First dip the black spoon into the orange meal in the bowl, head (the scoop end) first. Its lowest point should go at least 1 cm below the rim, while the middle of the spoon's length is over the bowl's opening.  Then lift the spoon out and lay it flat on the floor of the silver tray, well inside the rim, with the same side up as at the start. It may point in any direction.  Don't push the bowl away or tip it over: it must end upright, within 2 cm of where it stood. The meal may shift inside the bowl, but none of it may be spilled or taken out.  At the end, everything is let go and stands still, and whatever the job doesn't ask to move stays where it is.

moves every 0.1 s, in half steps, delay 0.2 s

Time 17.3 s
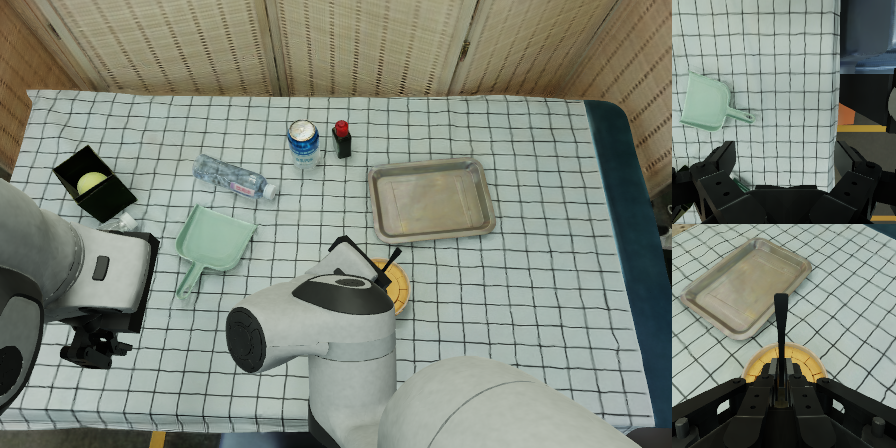C567 R518683303550576541565499424005e540552212 L437638280501600501492501400085e427555160

R501496496
R501496496
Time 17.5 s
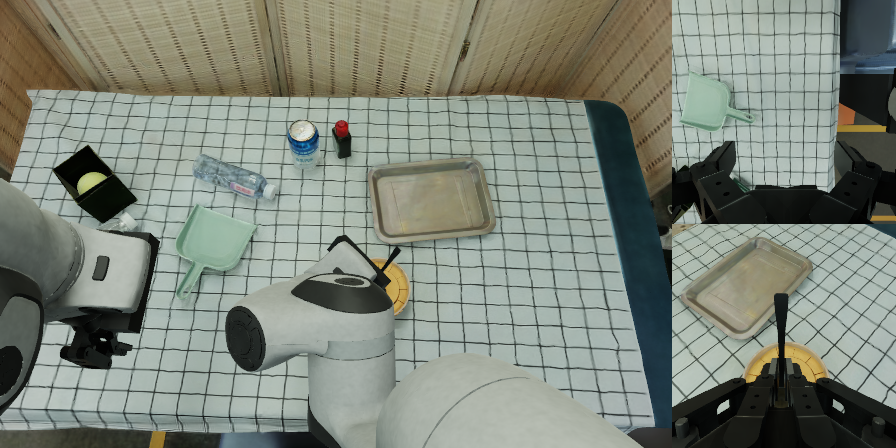C567 R518683303550576541565499424005e540552212 L437638280501600501492501400085e427555160

R501496496
R501496496
R501496496
R501496496
R501496496
R501496496
R501496496
R501498494
R501500494
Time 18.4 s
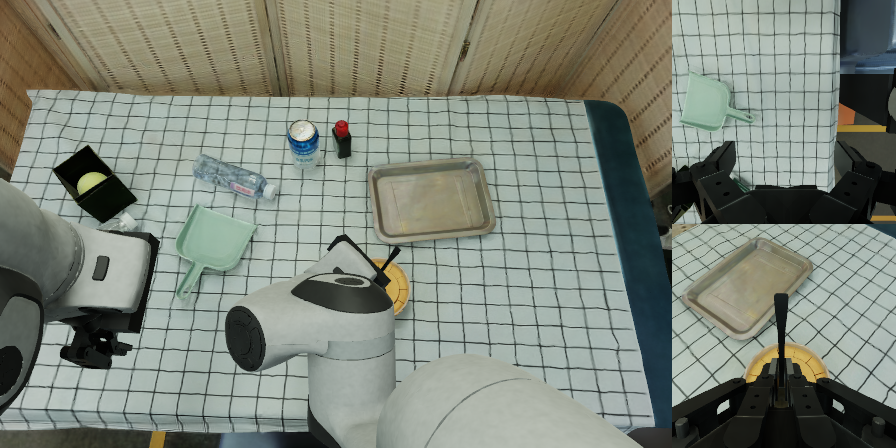C567 R518683303550576542565499424005e540552212 L437638280501600501492501400085e427555160

R501500494
R501500496
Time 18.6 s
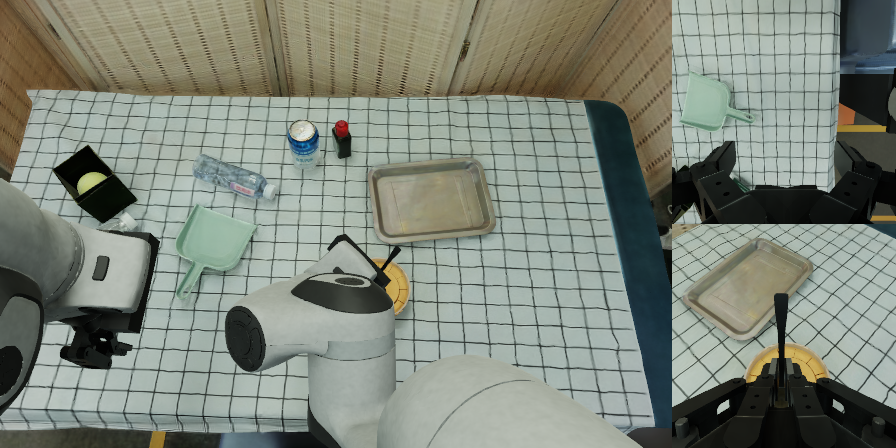C567 R518682303550576542565499424005e540552212 L437638280501600501492501400085e427555160

hold
hold
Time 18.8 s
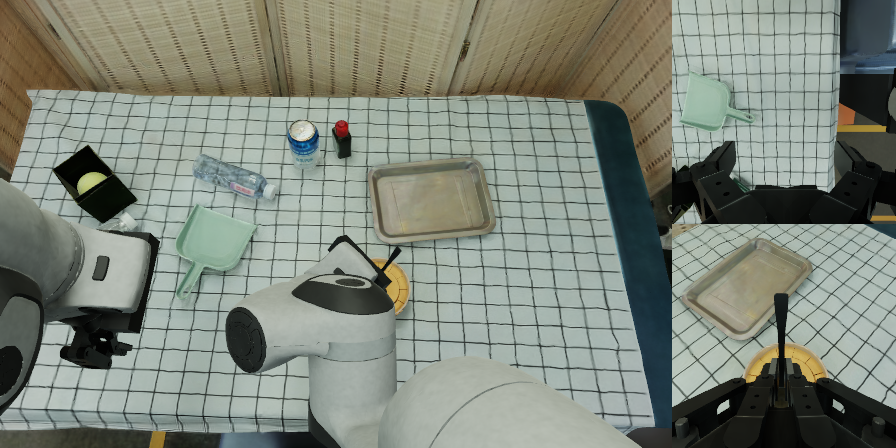C567 R518682303550576541565499424005e540552211 L437638280501600501492501400085e427555160

hold
hold
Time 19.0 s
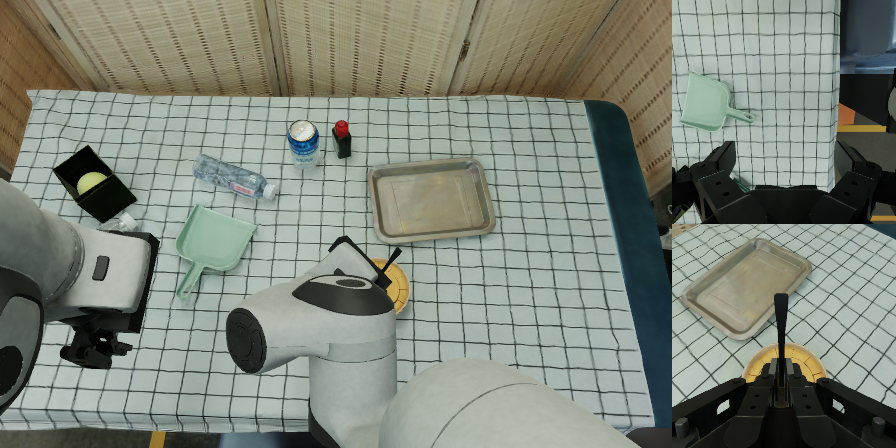C567 R518682303550576542565499424005e540552211 L437638280501600501492501400085e427555160

R498506498
R498512498500498502494
R498518498
R500522500
R502526500
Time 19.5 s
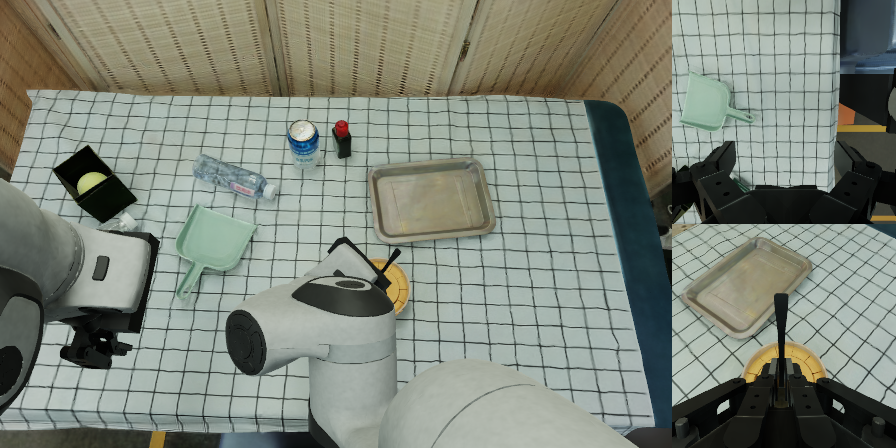C567 R518683302549576542566499425005e540552211 L437638280501600501492501400085e427555160

R501528504
R499528504
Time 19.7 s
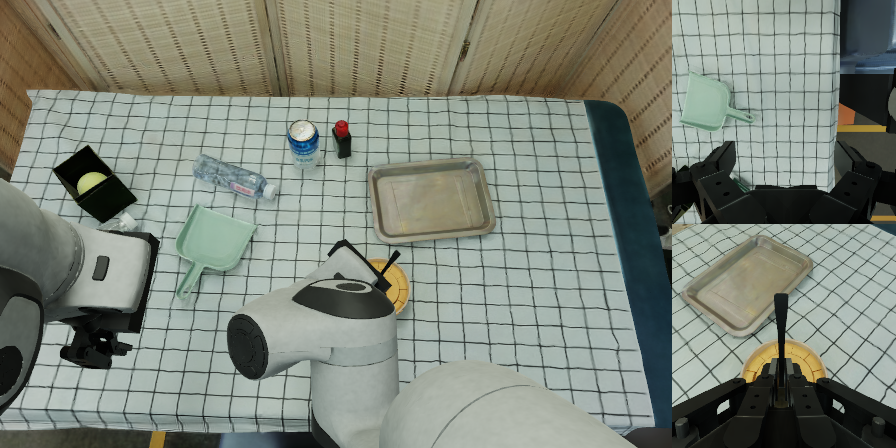C567 R518684302549576542566499425005e540552211 L437638280501600501492501400085e427555160

R499530506
R500532508
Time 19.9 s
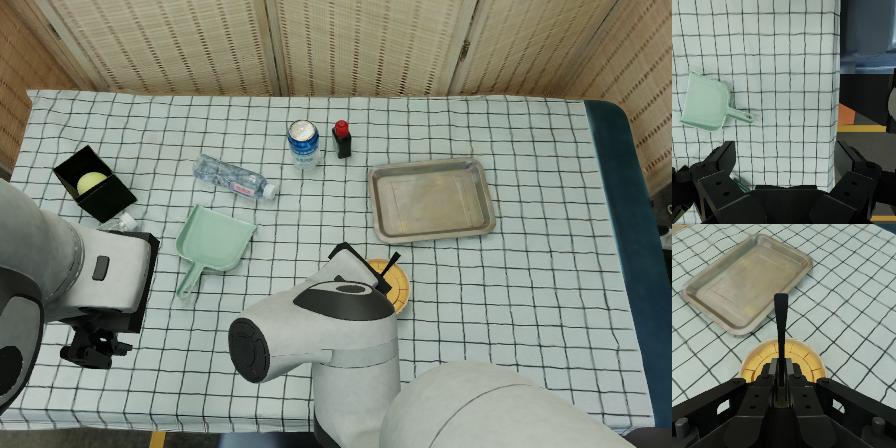C567 R518685301548576542566500425005e540552212 L437638280501600501492501400085e427555160

R500532508
R500532510
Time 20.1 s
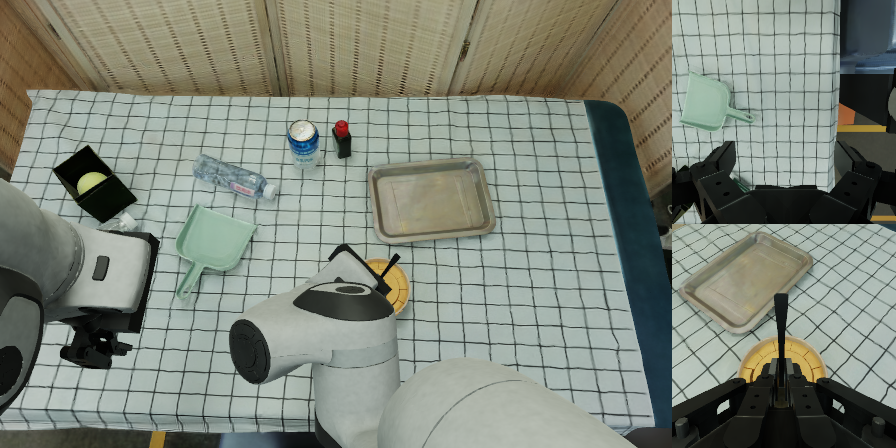C567 R518686301548576542566500425005e540553213 L437638280501600501492501400085e427555160

R500530510
R500530512
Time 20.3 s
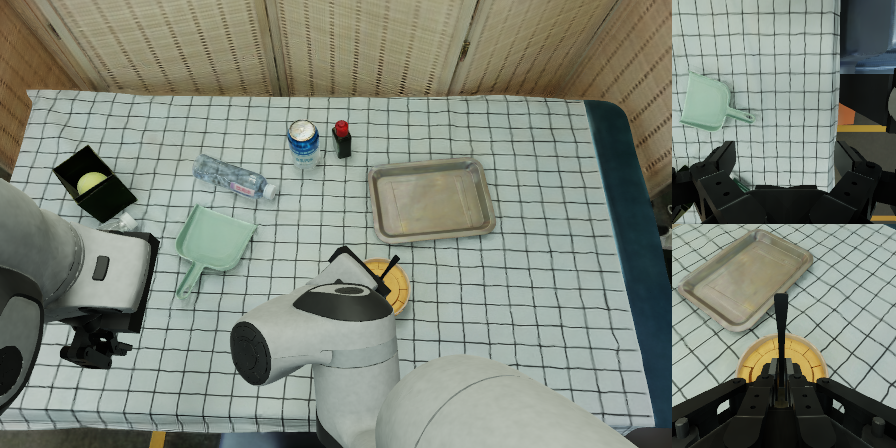C567 R518687301548576542566500425005e539553213 L437638280501600501492501400085e427555160

R499528514
R499528514
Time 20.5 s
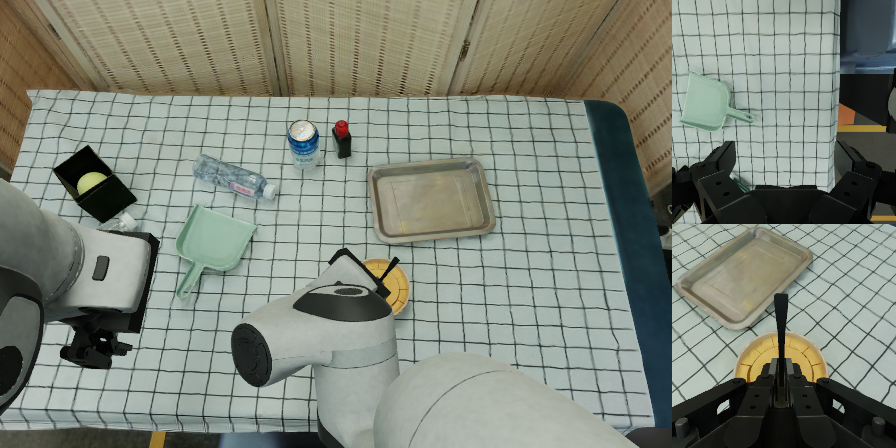C567 R518689300548576542566499425005e539553214 L437638280501600501492501400085e427555160

R499524516
R499522516
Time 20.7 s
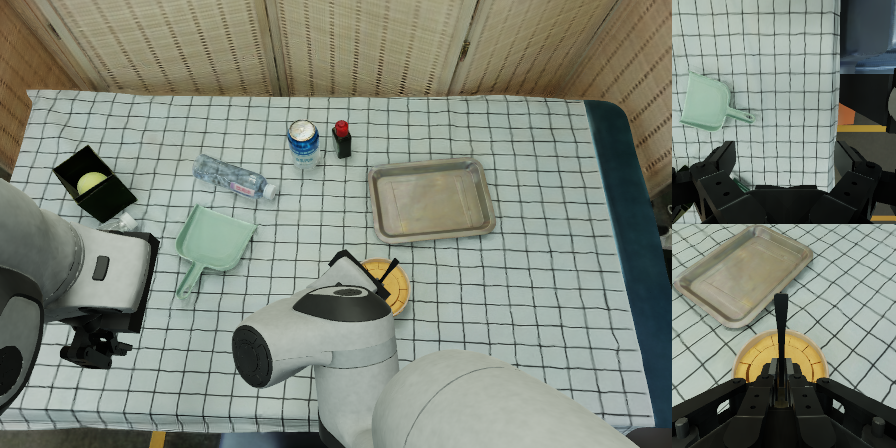C567 R518689300548576543566500425005e538554215 L437638280501600501492501400085e427555160

R499520516
R499518516
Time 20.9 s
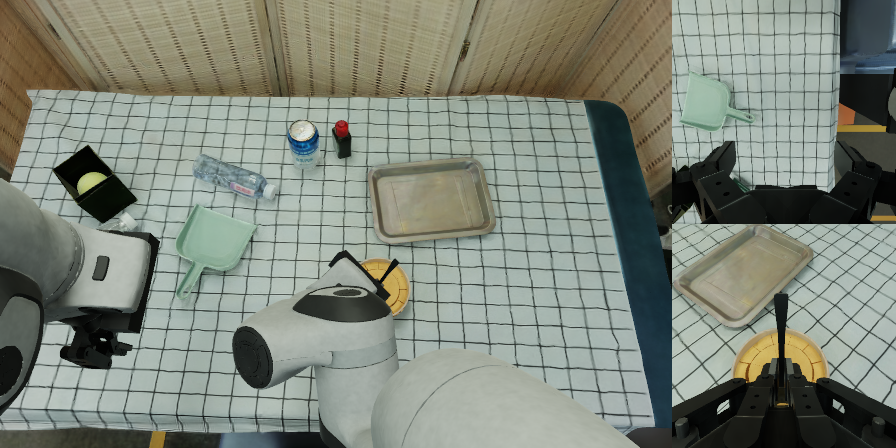C567 R518690300548576543566500425005e538554215 L437638280501600501492501400085e427555160

R499518516
R499516516
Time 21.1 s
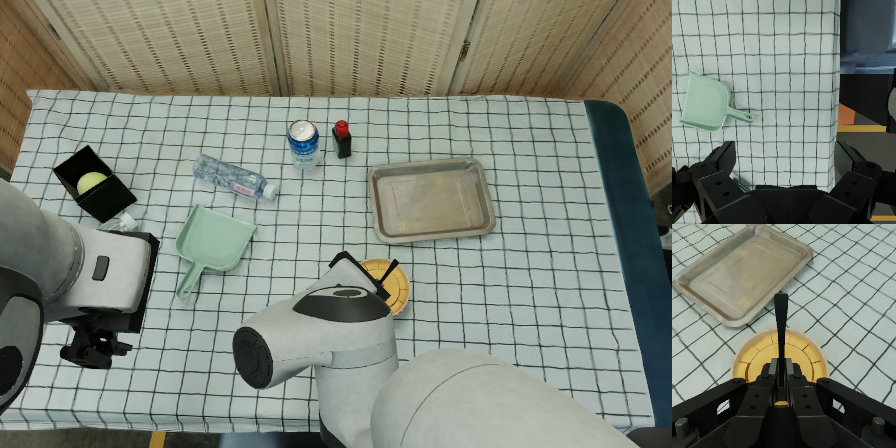C567 R518690300548576543566500425005e538554215 L437638280501600501492501400085e427555160

R500512512
R500510508
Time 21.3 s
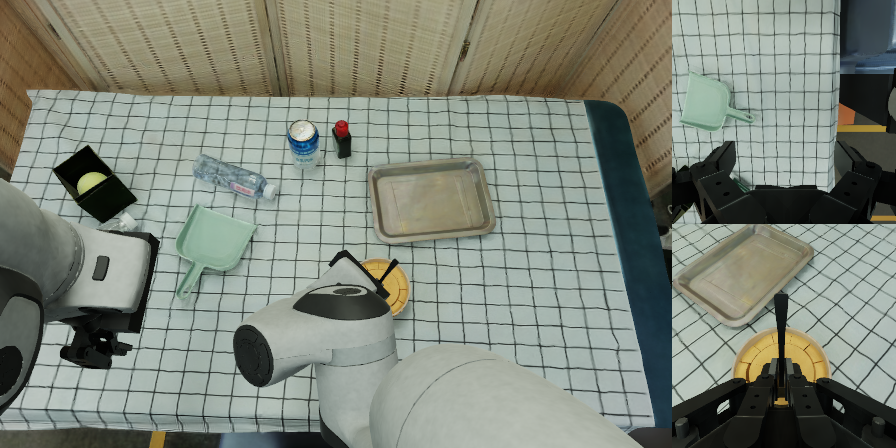C567 R518691301548577542566500425005e538554216 L437638280501600501492501400085e427555160

R502506502
R502504498
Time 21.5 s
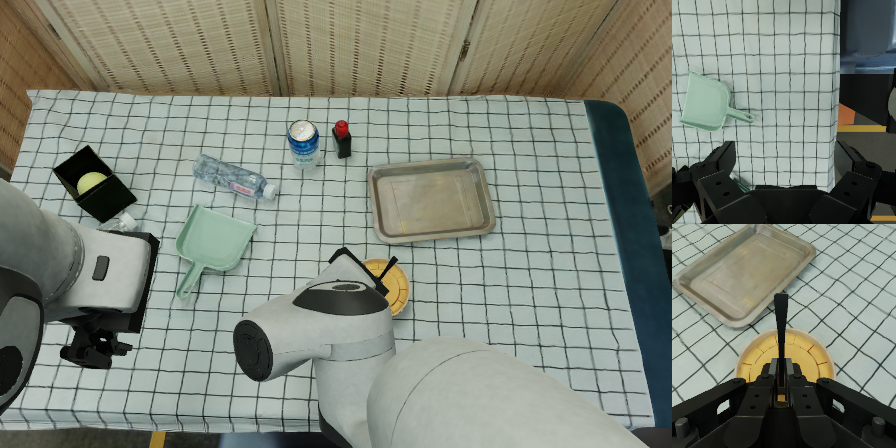C567 R517692302548577542566500425005e537555217 L437638280501600501492501400085e427555160

hold
R500500500
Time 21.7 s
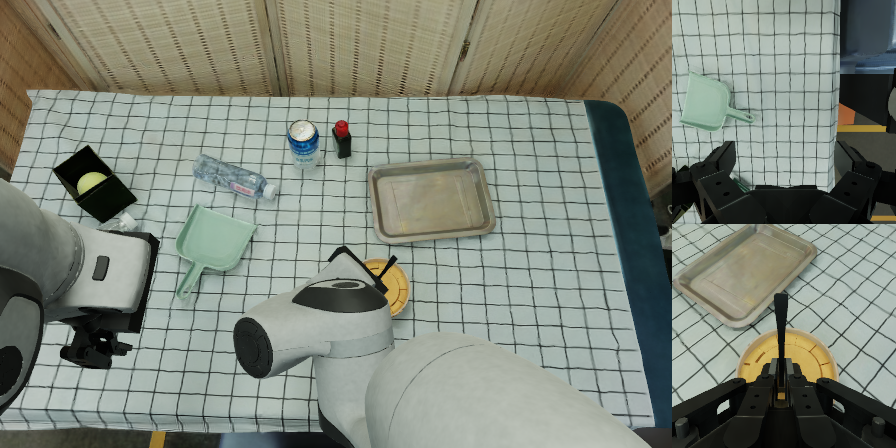C567 R517692303549577542566500425005e537555218 L437638280501600501492501400085e427555160

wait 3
R500488500
R500478500
R500460500
R500440498
R504424503495504505494
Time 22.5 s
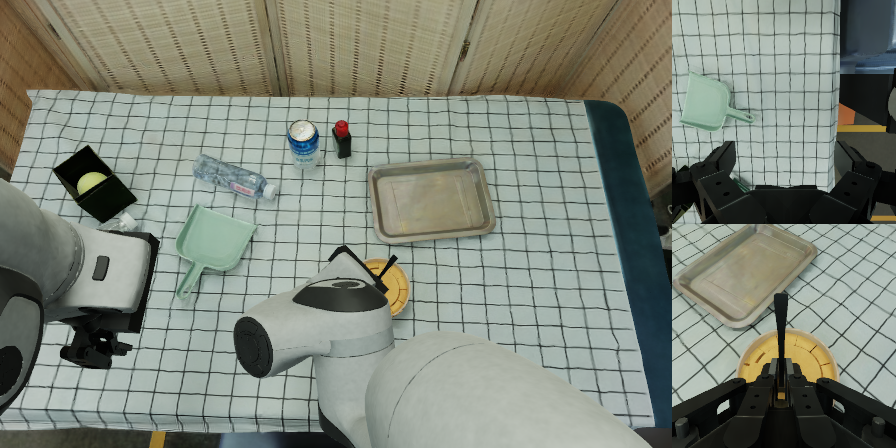C567 R517692303549577542566500425005e537555218 L437638280501600501492501400085e427555160

R507410507490508510494
R520420524484514519494
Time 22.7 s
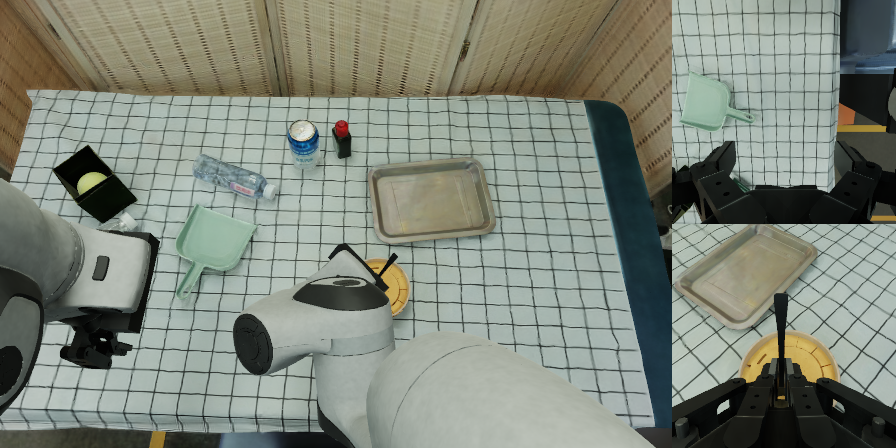C567 R517689303548577541565500424005e538554216 L437638280501600501492501400085e427555160

R531436540479518525494
R543462555476520532494
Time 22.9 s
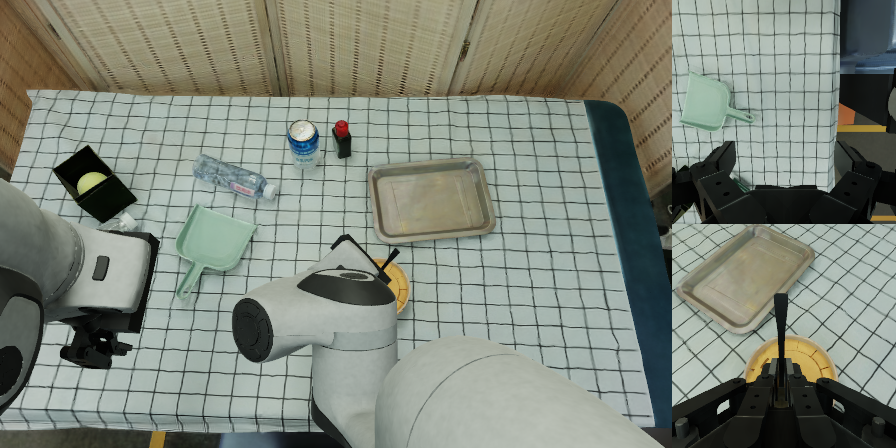C567 R518684306546582535561500420005e541553214 L437638280501600501492501400085e427555160

R547486566475522536494
R544504569475522538494
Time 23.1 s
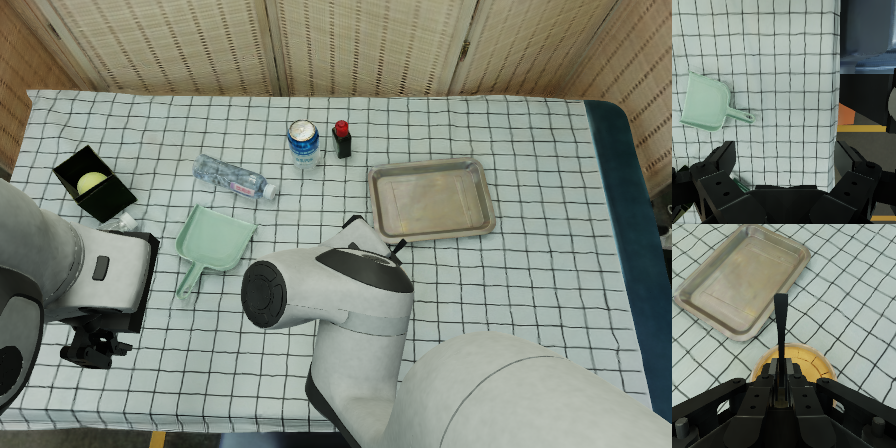C567 R521681309542586529557500418005e542553214 L437638280501600501492501400085e427555160

R537516572474522540494
R529524575476522542494
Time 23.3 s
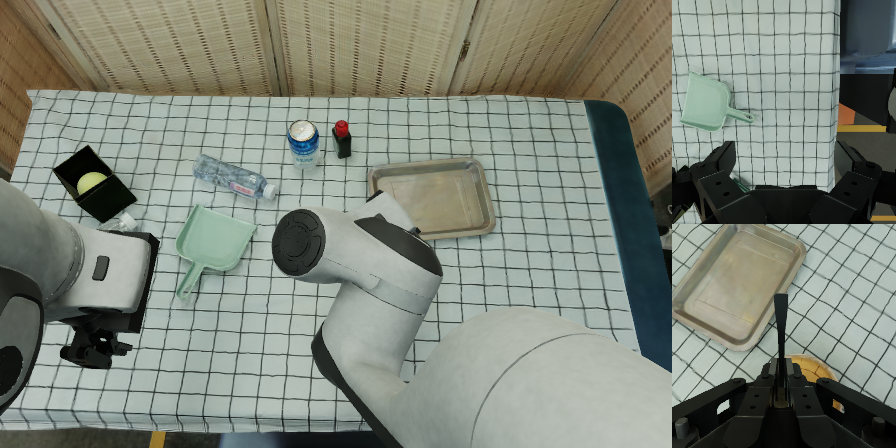C567 R526681314535591521550501413005e544553216 L437638280501600501492501400085e427555160

R524526578478520543494
R522528579480520543494
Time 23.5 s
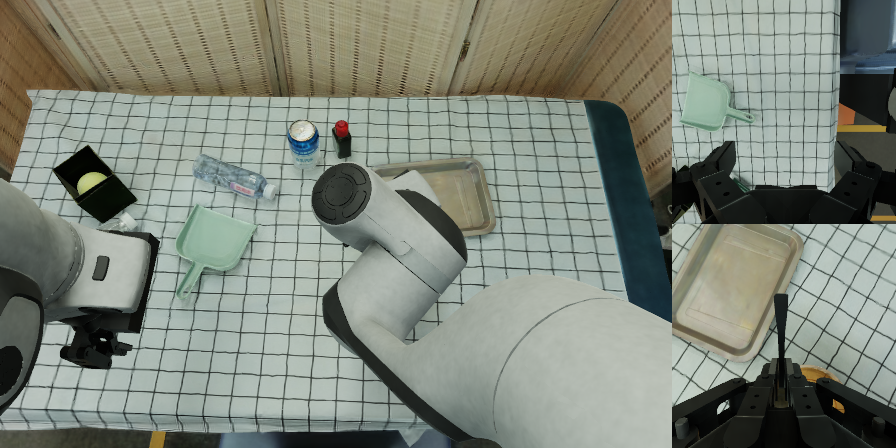C567 R530683319527595513543500410005e545555221 L437638280501600501492501400085e427555160

R520528579481520545494
R516530578483520548494
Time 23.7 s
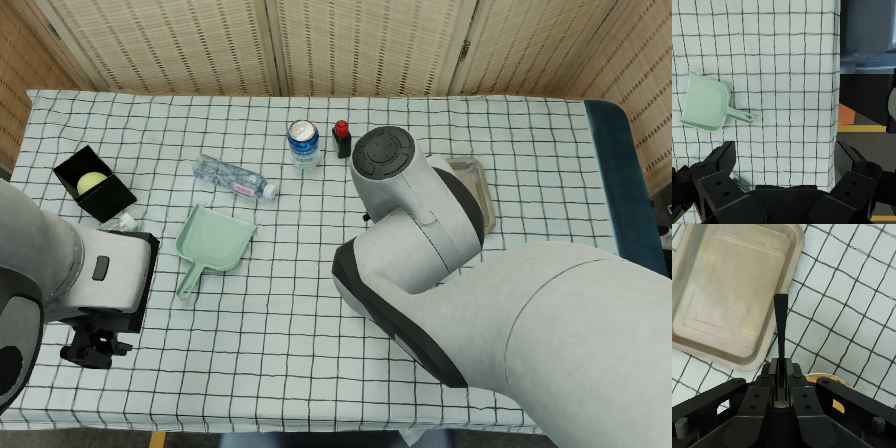C567 R534686325517598507536500407005e547558226 L437638280501600501492501400085e427555160

R512532576485520548494
R509534573484520550494
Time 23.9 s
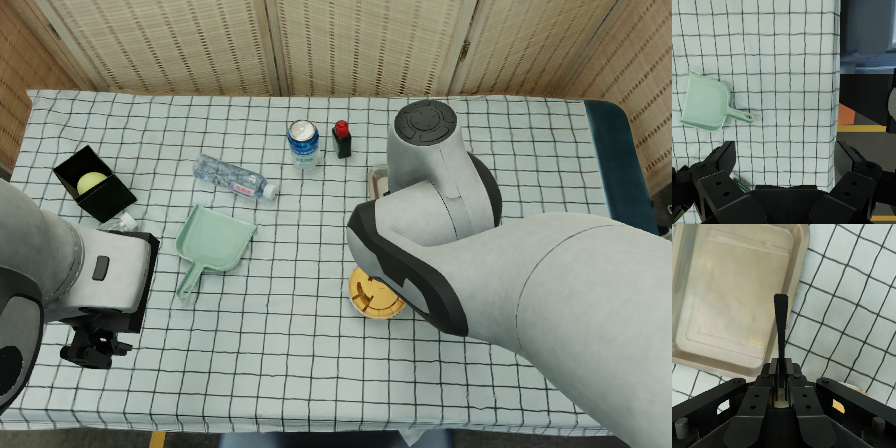C567 R538689331506600503529501404005e549561232 L437638280501600501492501400085e427555160

R503534572484518550494
R498532567488516551494
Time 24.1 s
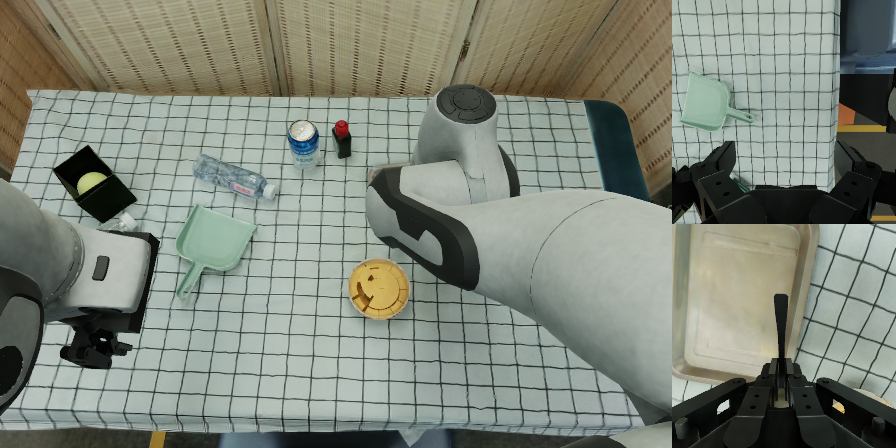C567 R542693336496600500522501402005e552565238 L437638280501600501492501400085e427555160

R491526561491514547494
R479512545493508537494
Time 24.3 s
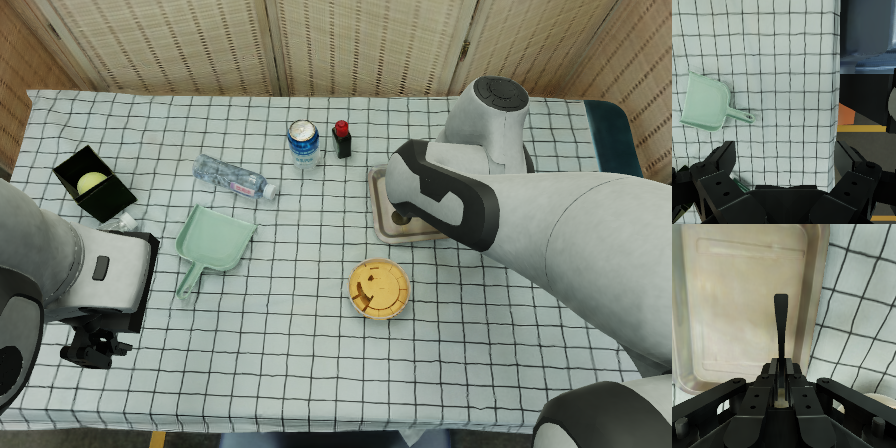C567 R545697341485599498515500401005e556569243 L437638280501600501492501400085e427555160

R473504538495500528494
R467498535498496522494
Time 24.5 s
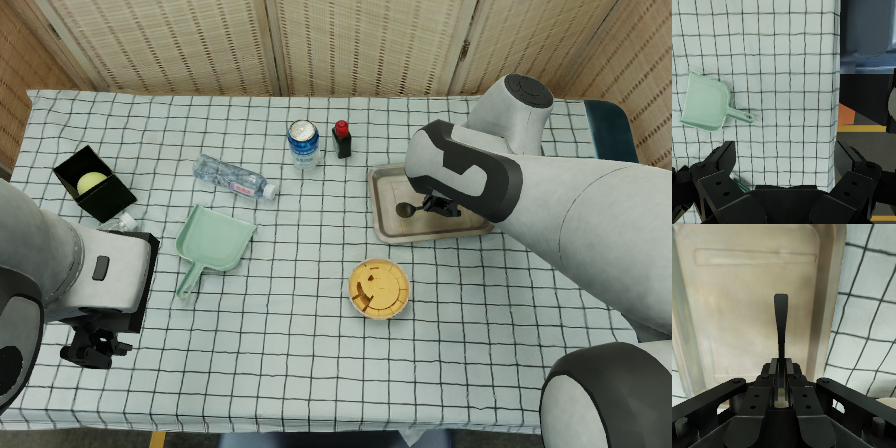C567 R548701345476597498509500400005e560574247 L437638280501600501492501400085e427555160

R463494532499494518494
R467490526499494516494
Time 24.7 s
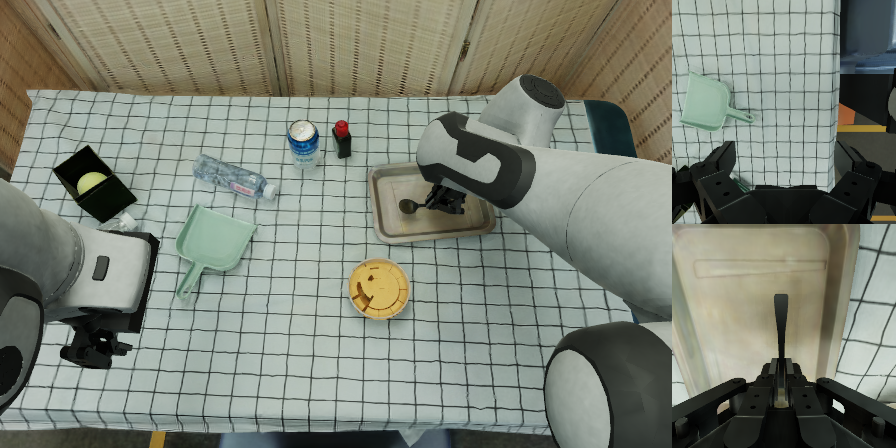C567 R549703347473596498507500400005e562577249 L437638280501600501492501400085e427555160

R470488521499494516494
R469482514499492514494
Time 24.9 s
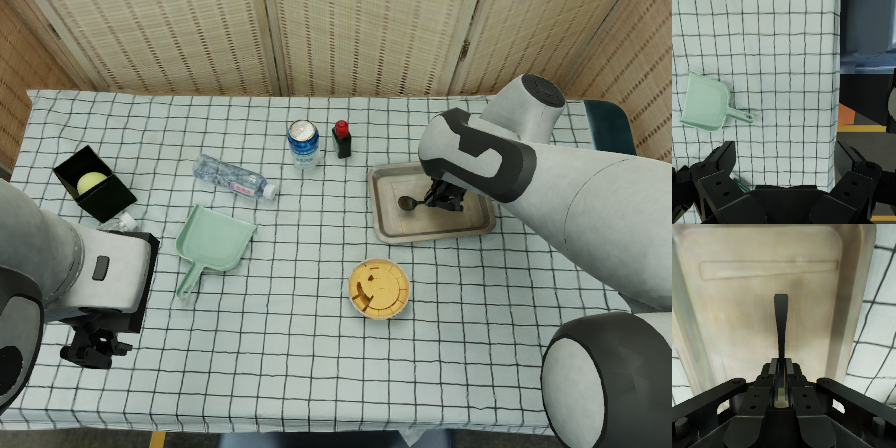C567 R549705349472596498506500400005e562579251 L437638280501600501492501400085e427555160

R469480513500492512494
R469480513500492512494
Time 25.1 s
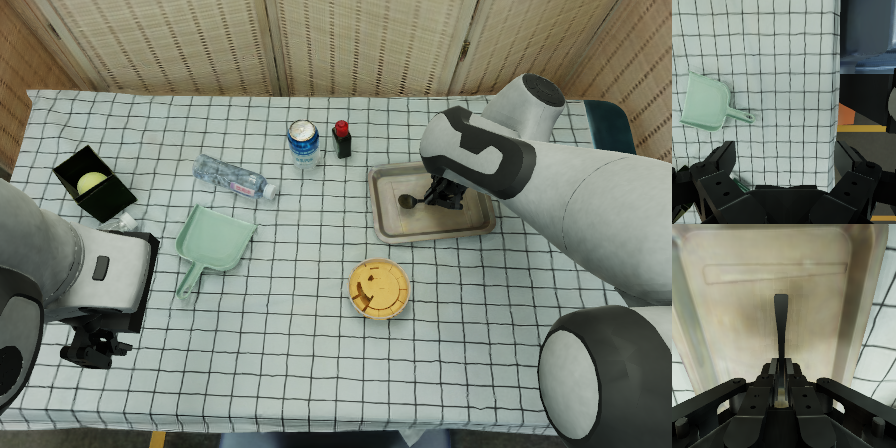C567 R550706350471596498506500400005e563580252 L437638280501600501492501400085e427555160

R469480513500492512494
R469482514500490512494
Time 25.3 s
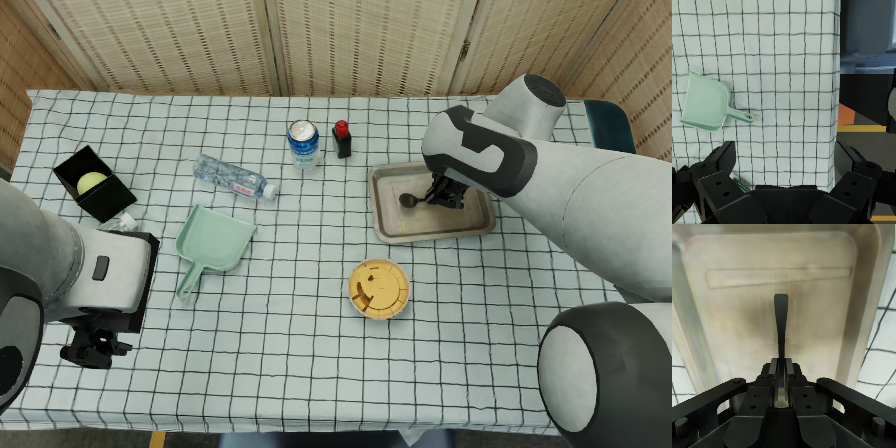C567 R550706351471596498505500400005e563581253 L437638280501600501492501400085e427555160

R468480510500490512494
R466478508500490512494
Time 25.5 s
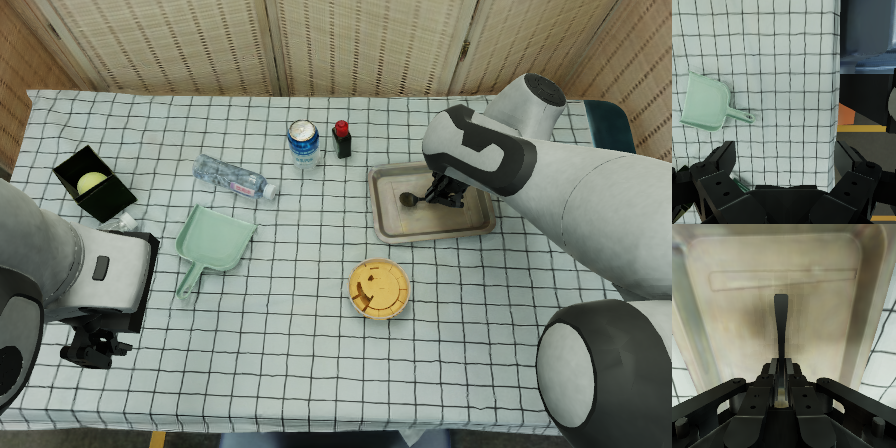C567 R551707352470595498505500400005e564583254 L437638280501600501492501400085e427555160

R465474504500490510494
R465470502500492510494
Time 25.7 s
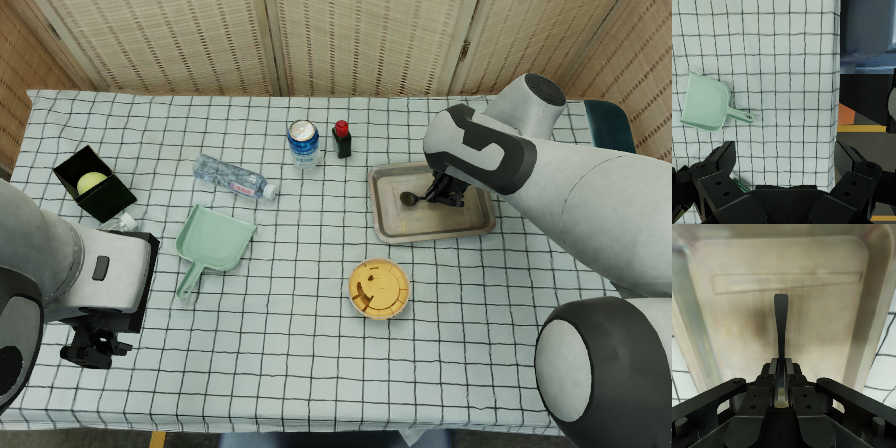C567 R551708352470595498506500400005e564583254 L437638280501600501492501400085e427555160

R463468501500492510494
R463468501500492510494
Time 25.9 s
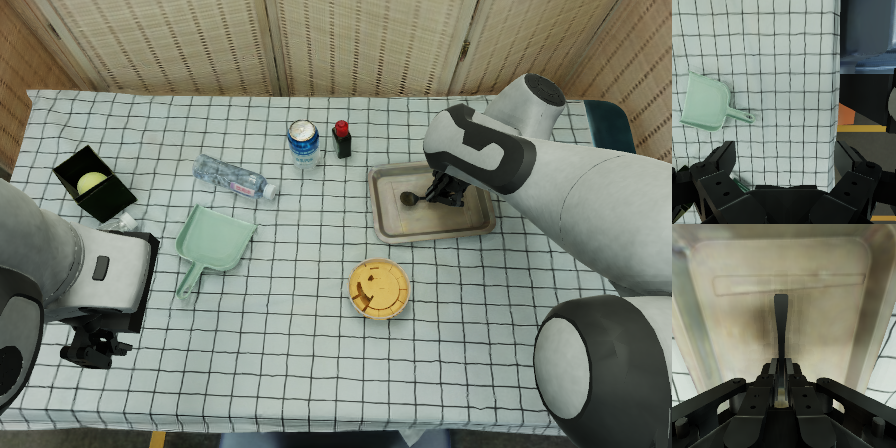C567 R551708353470595498506500400005e564584254 L437638280501600501492501400085e427555160

R469472500499492508494
R480478496499494506494
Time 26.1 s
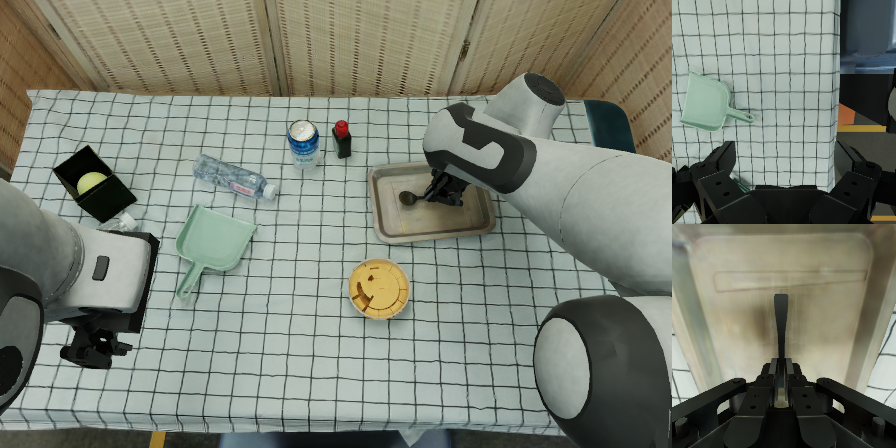C567 R549707353468595498507500400005e564584254 L437638280501600501492501400085e427555160

R493484495
R501492494
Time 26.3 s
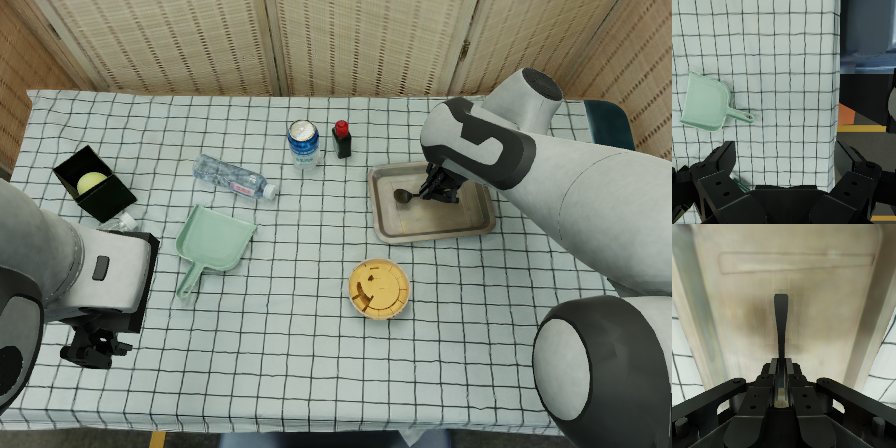C567 R546705353466594497509500400005e563583254 L437638280501600501492501400085e427555160

R503496494
R503500494
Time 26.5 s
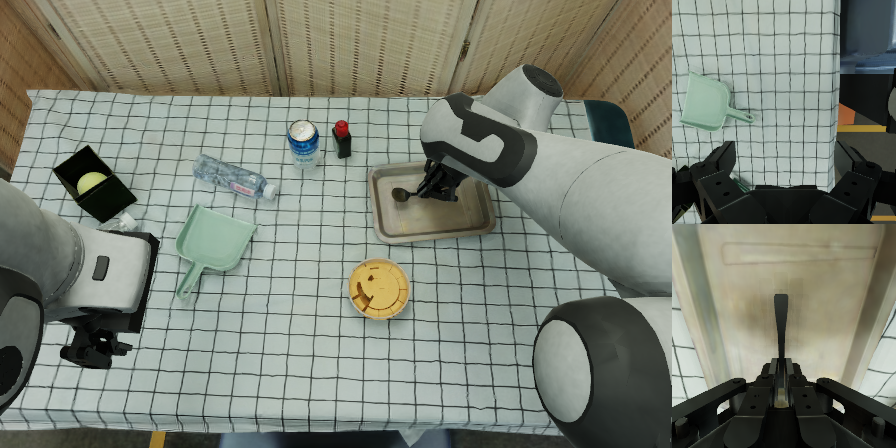C567 R546704353466594496510500400005e564583254 L437638280501600501492501400085e427555160

R501502494
R499502494
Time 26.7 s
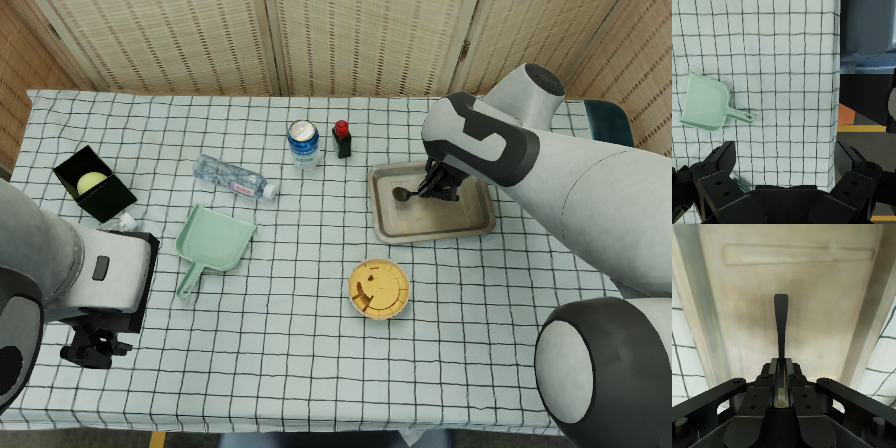C567 R547704353466594496510500400005e564583254 L437638280501600501492501400085e427555160

R499502496
R499502496
R499502496
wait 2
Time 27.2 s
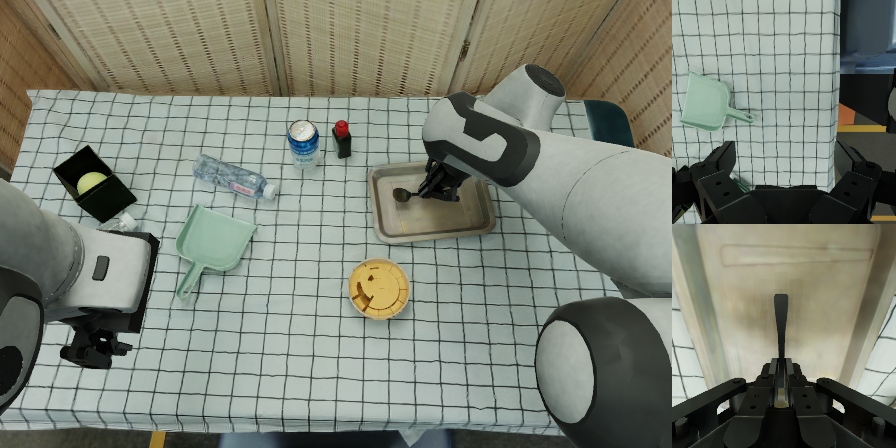C567 R546704353466594496510499400005e564583254 L437638280501600501492501400085e427555160

hold
hold
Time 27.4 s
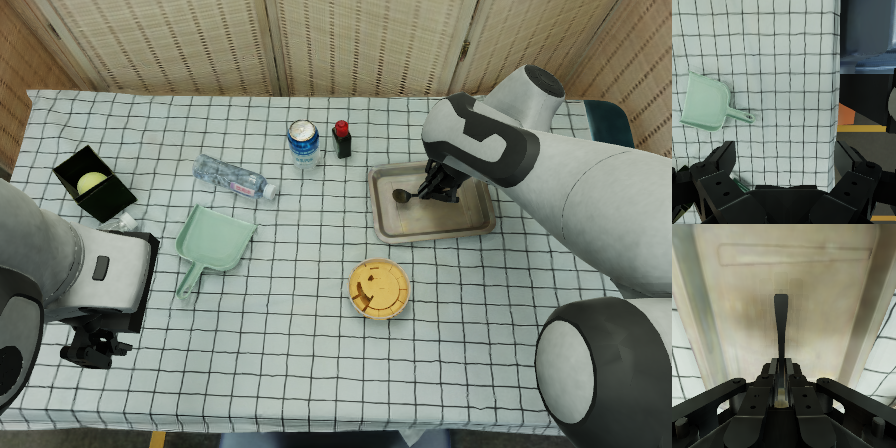C567 R546705352466594496510499400005e564583254 L437638280501600501492501400085e427555160

hold
hold
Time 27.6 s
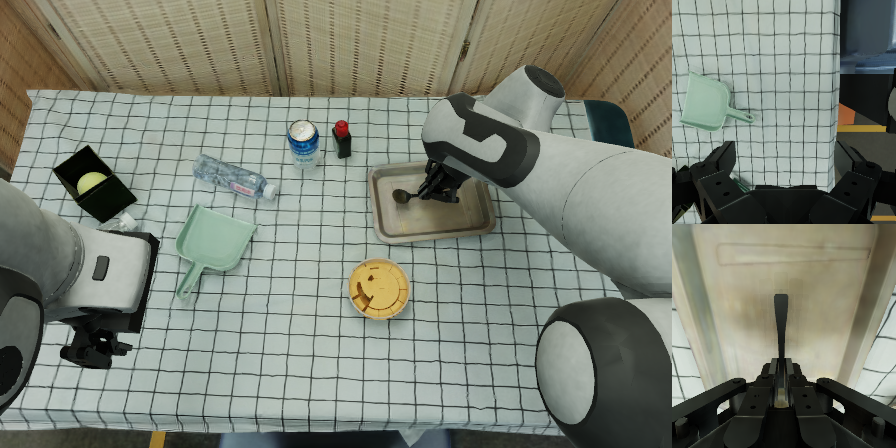C567 R546704352466594496510499400005e564583254 L437638280501600501492501400085e427555160

hold
hold
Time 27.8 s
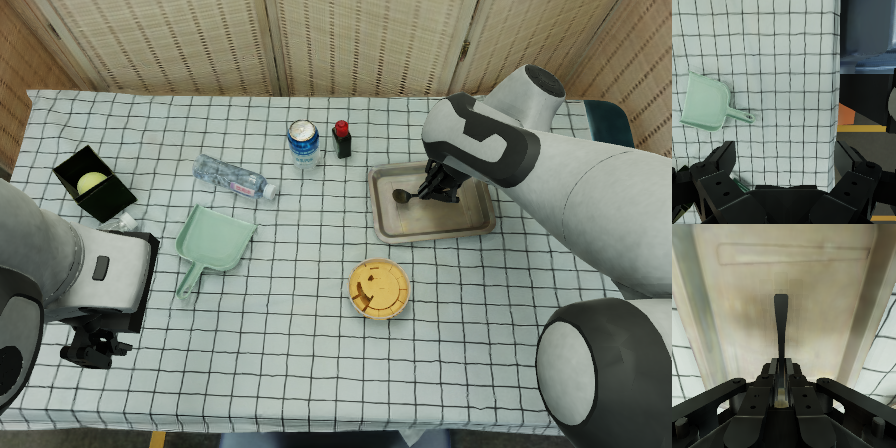C567 R546704352466594496510499401005e564582254 L437638280501600501492501400085e427555160

R502506502
R502512502502504498494
R501514504
R499518504
R499522504
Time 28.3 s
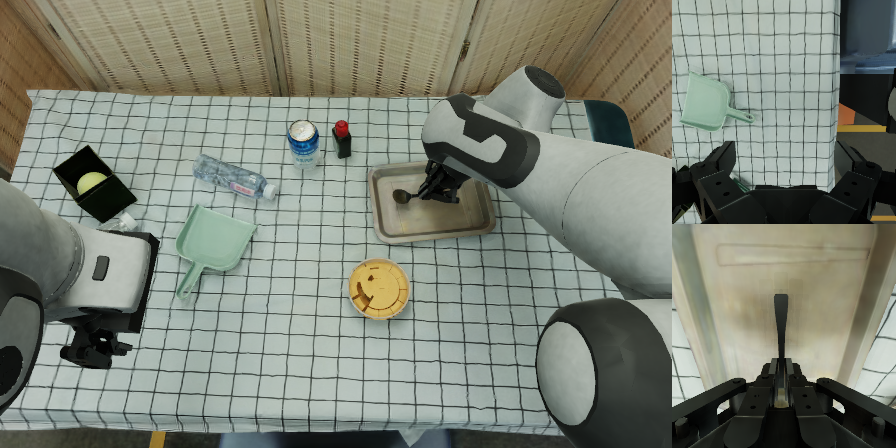C567 R547705352466594497509500400005e564582254 L437638280501600501492501400085e427555160

R499520506
R499524508
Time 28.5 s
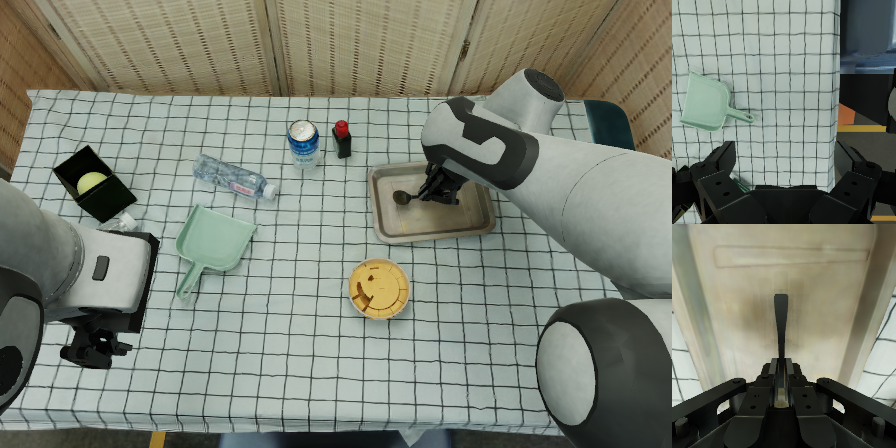C567 R547706352466594497509500400005e564582254 L437638280501600501492501400085e427555160

R499528508
R498530510
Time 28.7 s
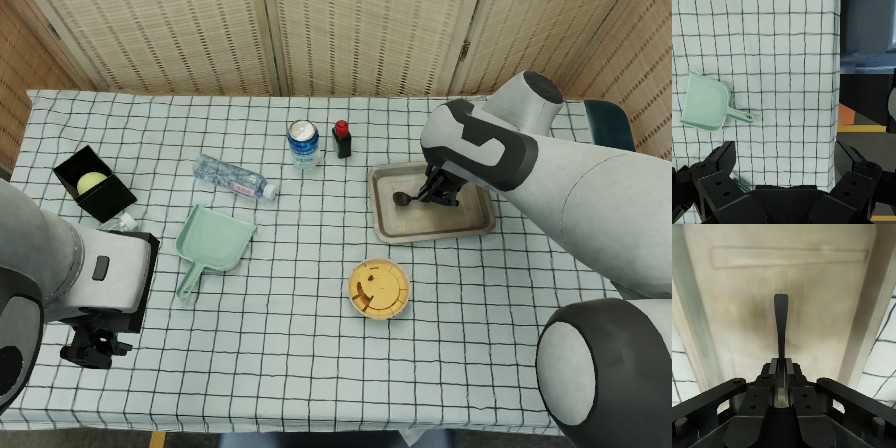C567 R547706351466594497509500400005e564583254 L437638280501600501492501400085e427555160

R498530510
R498524512
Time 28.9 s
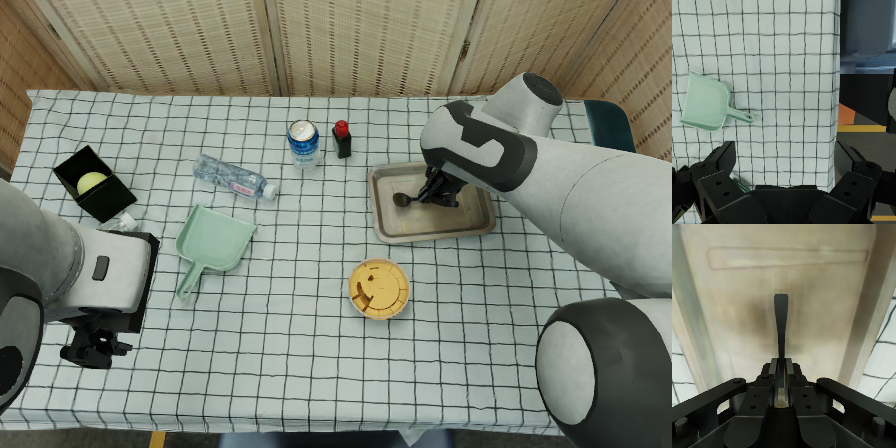C567 R547708351466594497509500400005e564583254 L437638280501600501492501400085e427555160

R498520512
R497514514
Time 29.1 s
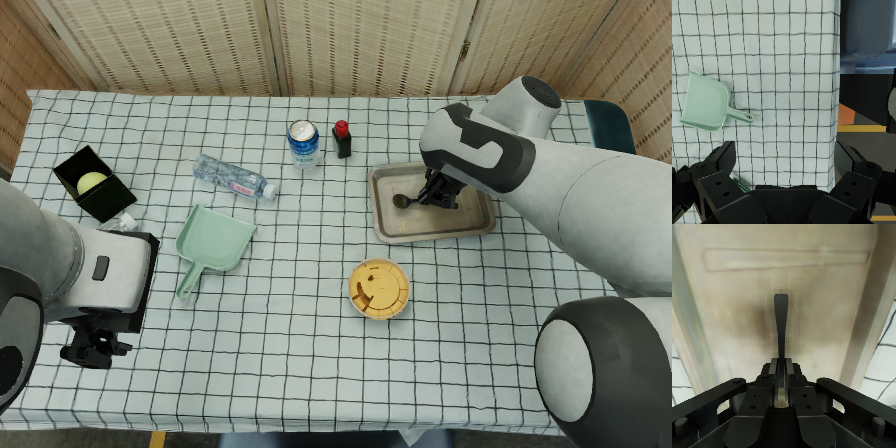C567 R547708351466594497509499400005e564583254 L437638280501600501492501400085e427555160

R497512514
R497512514
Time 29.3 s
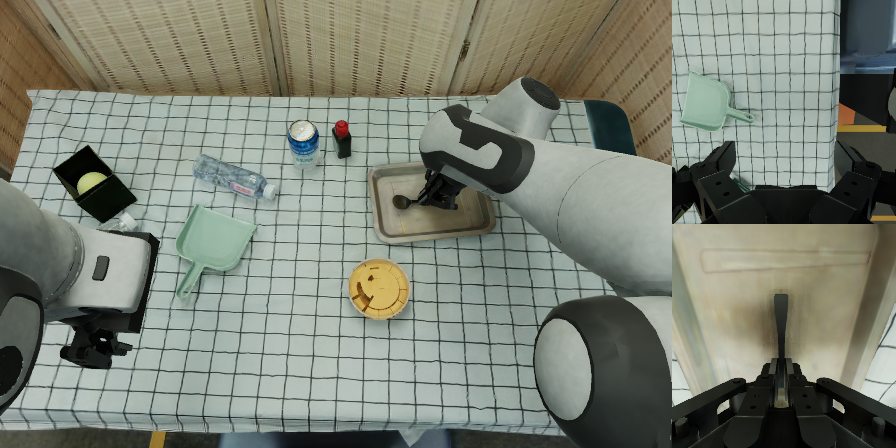C567 R547709351466594497509499400005e564584254 L437638280501600501492501400085e427555160

R497512514
R498512512
R498510512
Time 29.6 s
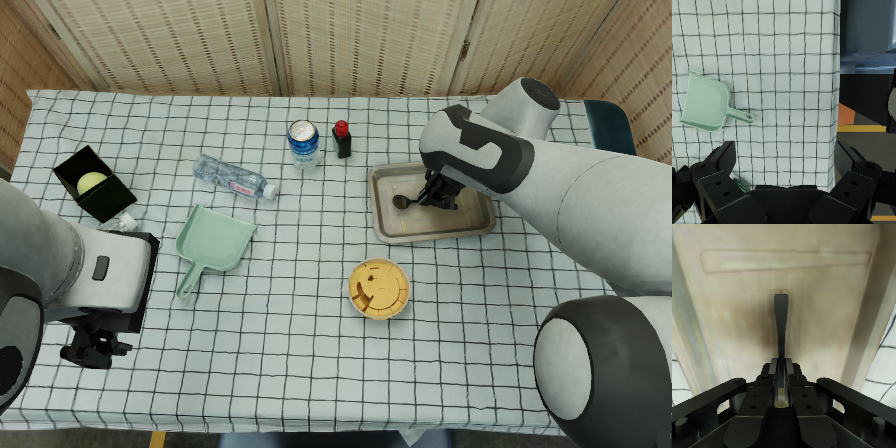C567 R547709351466594497508500400005e564584254 L437638280501600501492501400085e427555160

R498506512
R498502510
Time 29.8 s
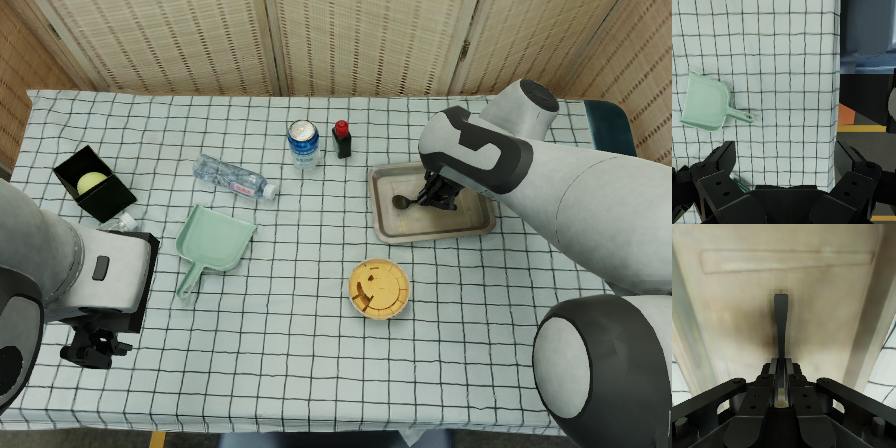C567 R547710351466594497508500400005e564584255 L437638280501600501492501400085e427555160

R499500506
hold
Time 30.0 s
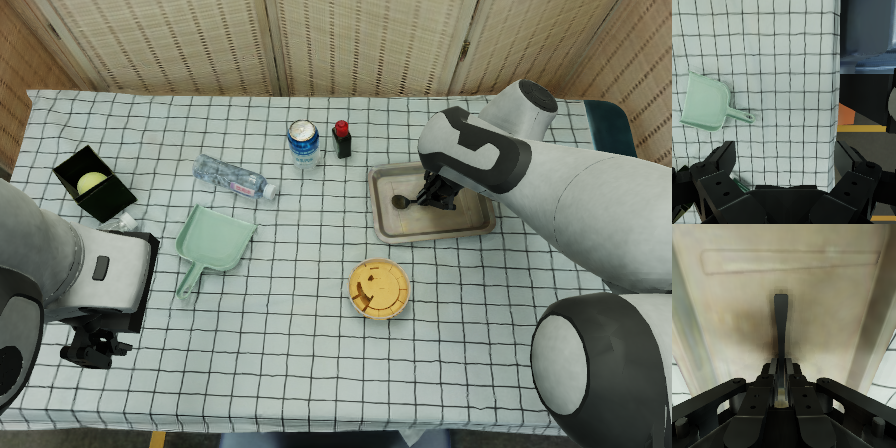C567 R547711352466594497508500400005e564585255 L437638280501600501492501400085e427555160

hold
hold
